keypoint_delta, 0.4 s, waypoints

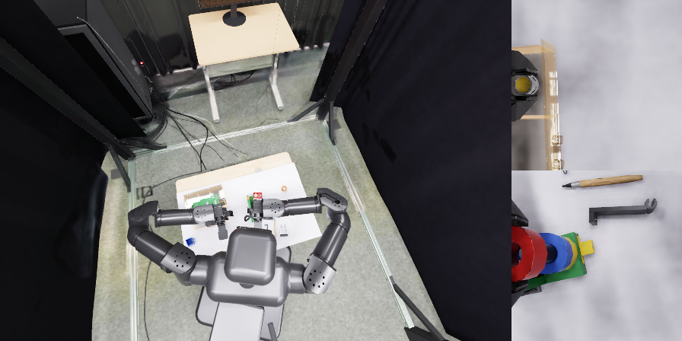R 32 1164 224, 0 99 14, -100 0 1, 52. L -176 1244 209, -2 100 7, -98 -1 -22, 20. Camera 1294, 2 92 38, 100 -2 0

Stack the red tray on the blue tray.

R502527496460500491542501490 L500500500507500501493500498
